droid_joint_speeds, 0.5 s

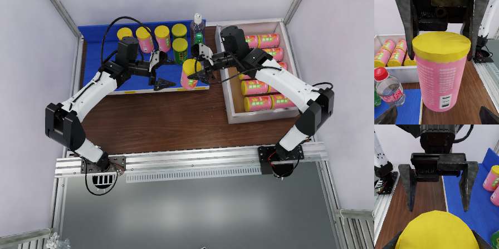R joints 41 96 90 -26 -41 -23, 281 -11 310, 6 92 -40, 100 -5 2, 69. L joints -32 94 77 -17 57 29, 288 56 273, -6 -95 -31, -100 6 0, 92. Camera -181 21 1031, 32 -1 -95, -6 -100 -1

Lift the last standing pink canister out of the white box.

[0.00, 0.00, 0.00, 0.00, 0.00, 0.00, 0.37, -0.02, 0.00, -0.03, 0.04, -0.01, -0.02, 0.00]
